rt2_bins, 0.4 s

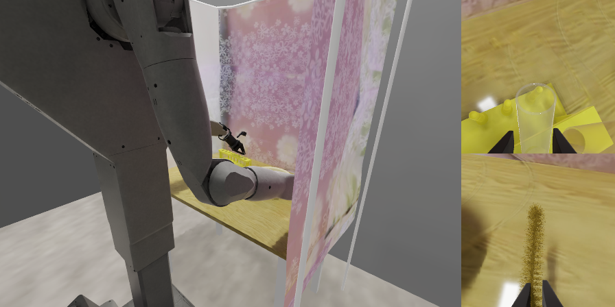R 652 -312 88, 85 19 -49, 21 -98 -2, 8. L 783 168 118, 47 -49 -73, -55 -81 20, 27. Base. Camera -281 -678 610, 70 63 -34, 67 -74 0

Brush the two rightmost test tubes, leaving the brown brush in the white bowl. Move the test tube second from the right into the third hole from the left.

0 128 128 128 128 128 128 255 131 125 131 128 127 128 255 128 128 128
